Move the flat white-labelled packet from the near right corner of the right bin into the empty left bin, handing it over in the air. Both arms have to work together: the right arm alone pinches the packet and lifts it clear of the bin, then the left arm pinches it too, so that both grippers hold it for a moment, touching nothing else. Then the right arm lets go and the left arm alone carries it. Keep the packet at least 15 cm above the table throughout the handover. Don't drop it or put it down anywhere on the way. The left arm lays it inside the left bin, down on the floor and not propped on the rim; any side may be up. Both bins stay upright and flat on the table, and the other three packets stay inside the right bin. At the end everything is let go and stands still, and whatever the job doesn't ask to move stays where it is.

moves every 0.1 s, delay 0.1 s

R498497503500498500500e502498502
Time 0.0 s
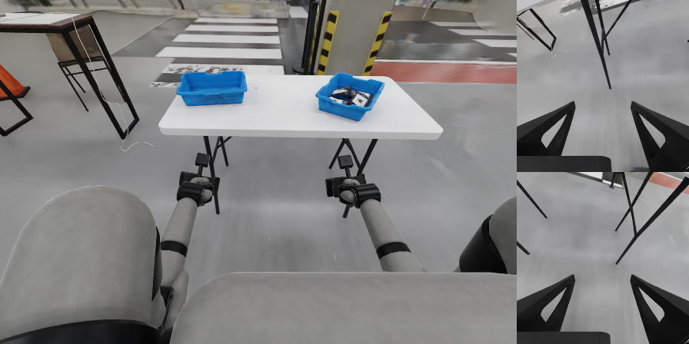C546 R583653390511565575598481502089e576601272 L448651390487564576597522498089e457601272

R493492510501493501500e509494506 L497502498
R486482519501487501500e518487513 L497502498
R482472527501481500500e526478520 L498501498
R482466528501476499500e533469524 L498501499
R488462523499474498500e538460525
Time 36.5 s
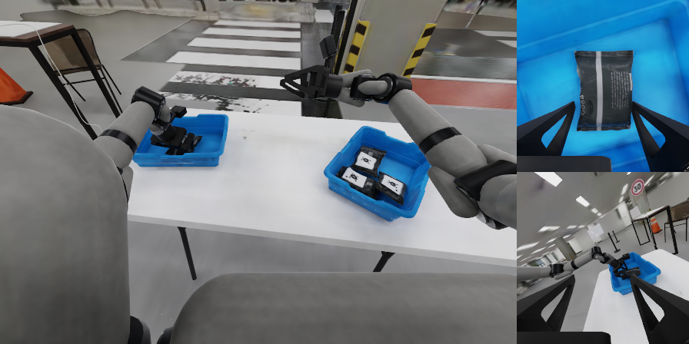C545 R515554385401490504499548588089e589561298 L431620398511591539596500473089e437556299

L502444502
L502444502
L502450501
L503474499
L504491500
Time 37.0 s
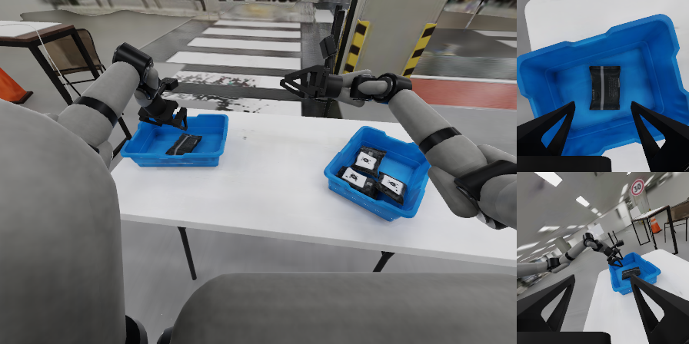C545 R515554385401490504499548588089e589561298 L430597398511591540596500473089e434546299

L504501499
L505502498
L505502499
L504503498
L503501499
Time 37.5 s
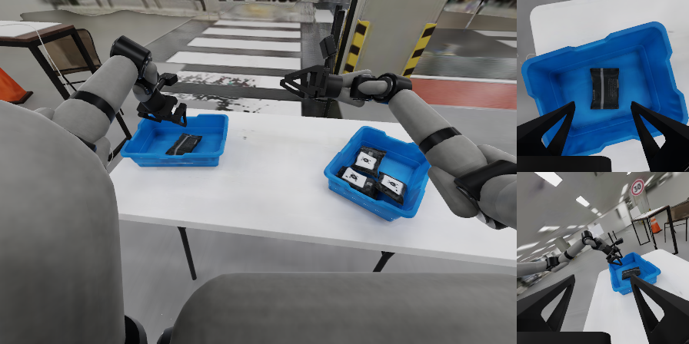C545 R515554385401490504499548588089e589561298 L431595399511591541596500473089e434545299

L501501499
hold
hold
hold
hold
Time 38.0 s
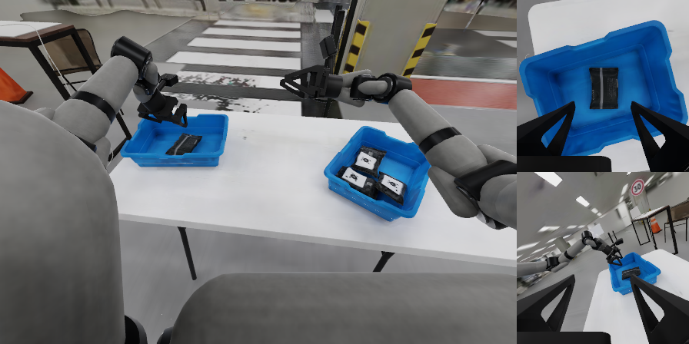C545 R515554385401490504499548588089e589561298 L431595398512591540596500472089e434545299

hold
hold
hold
hold
hold
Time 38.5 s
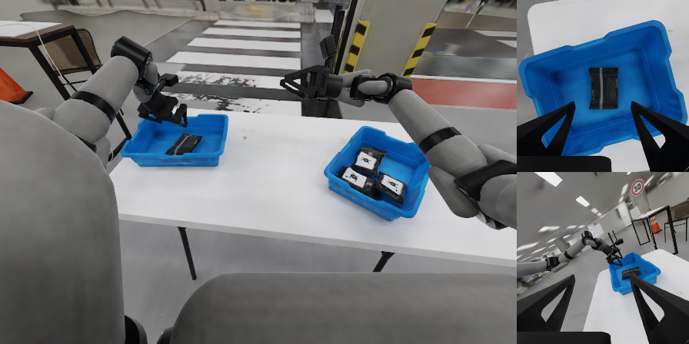C545 R515554385401490504499548588089e589561298 L431595398512591540596500472089e434545299

hold
hold
hold
hold
hold
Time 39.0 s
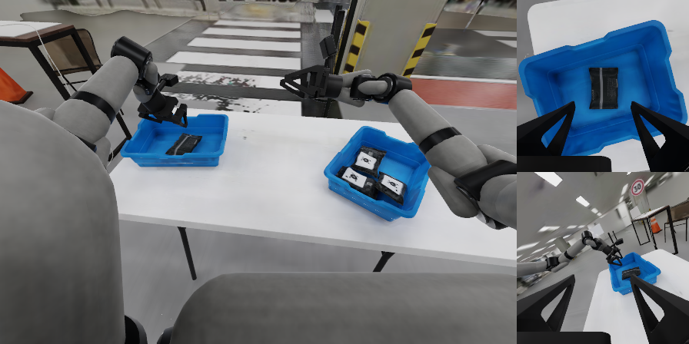C545 R515554385401490504499548588089e589561298 L431595398512591540596500472089e434545299

done
